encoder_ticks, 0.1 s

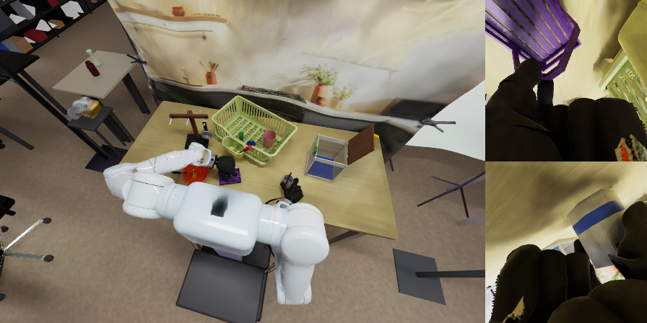R joints -119 -81 77 -95 -41 21 -39, 374 -238 30, 82 46 -33, -49 87 1, 53, tips -2 -103 212, 1 -180 197, -4 -126 111, 10 -126 101, 20 -115 89. L joints 69 -34 -37 -108 83 -36 8, 322 95 91, -24 -10 -97, 37 -93 1, 7, tips 19 147 190, 21 157 180, -1 135 104, 16 126 89, 28 121 85. Camera -138 -92 1042, 50 12 -86, 24 -97 0
699,1124,2927,962,1577,2291,1603,53,-2,-103,212,1,-180,197,-4,-126,111,10,-126,101,20,-115,89,2833,1657,1627,816,2996,1641,2135,7,19,147,190,21,157,180,-1,135,104,16,126,89,28,121,85

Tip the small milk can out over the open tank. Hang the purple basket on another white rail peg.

699,1125,2927,961,1576,2292,1604,9,-2,-103,212,1,-180,197,-4,-126,111,10,-126,101,20,-115,89,2833,1657,1627,816,2996,1641,2136,0,19,147,190,21,157,180,-1,135,104,16,126,89,28,121,85
